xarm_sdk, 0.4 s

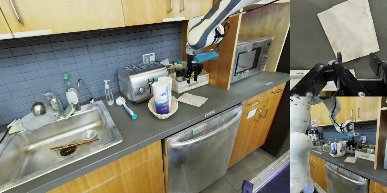R 588 -2 128, 7 -3 -100, 6 100 -3, 50. Camera -13 612 450, 81 -38 -44, -47 -88 -10
arm.set_servo_cartesian([587.9, -1.7, 128.2, -178.4, 4.3, 176.4])
arm.set_gripper_position(491)

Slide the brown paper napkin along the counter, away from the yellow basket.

arm.set_servo_cartesian([574.3, 1.9, 121.0, -179.4, -0.5, 177.9])
